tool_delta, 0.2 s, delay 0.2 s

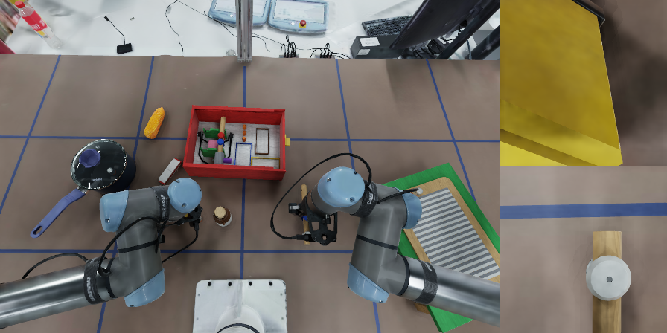R 184 741 127, 0 100 0, -100 0 2, 23. L -308 768 92, -56 82 -12, 21 -1 -98, 62. Camera 788, 1 93 36, 100 -1 0

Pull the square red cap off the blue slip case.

R500500500500500500477 L500499500501500500452
